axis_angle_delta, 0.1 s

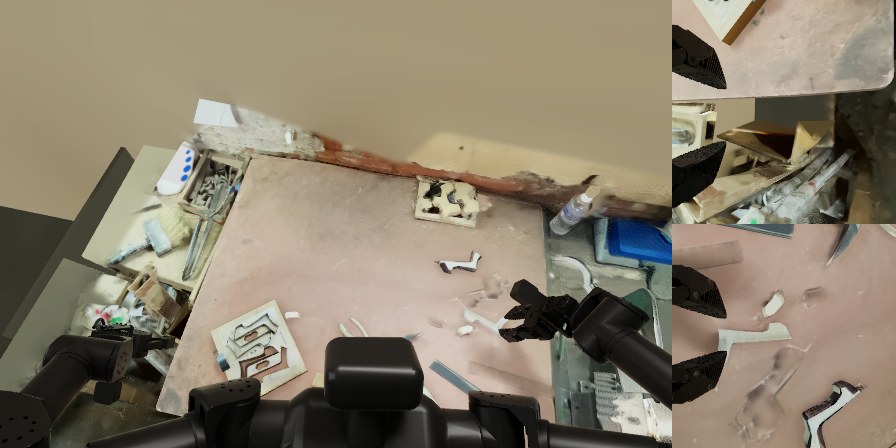R 301 -404 73, 17 29 -94, 86 -52 -1, 39. L 229 553 68, 34 -5 -94, 14 99 0, 61. Camera -22 36 1176, 49 3 -87, 4 -100 -1

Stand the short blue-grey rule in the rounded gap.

right position: 0.0 0.0 0.0; gripper: 4.0
left position: -1.4 -1.8 -0.1; rotation: -0.12 -0.44 -0.89 9.0; gripper: 6.3
